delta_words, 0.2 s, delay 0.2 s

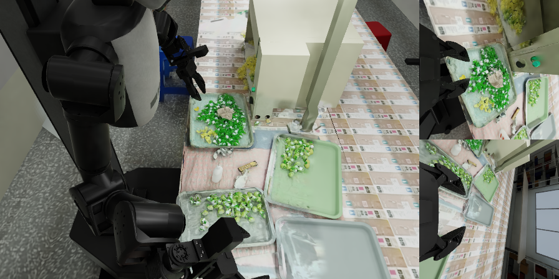R 118 679 243, 76 58 28, 34 1 -94, 92. L -33 843 1009, 46 87 -20, -31 -5 -95, 52. Camera 913, 0 75 66, 100 0 0

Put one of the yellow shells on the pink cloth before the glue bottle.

L left 18 down 7 near 13 tipaway 4 cw 7 tipleft 7 close 24
